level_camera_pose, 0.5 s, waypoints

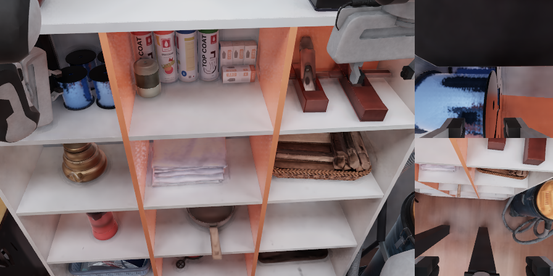R 282 305 487, 0 100 2, 99 -1 12, 73. L -398 512 784, 51 25 82, 12 -97 22, 34. Camera 907, 0 67 74, 100 1 0
R570576372500600502599499512073 L400628446551525582512403522034

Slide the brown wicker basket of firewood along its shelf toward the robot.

R574599378504600507593494536071 L400627446551525583513403521033
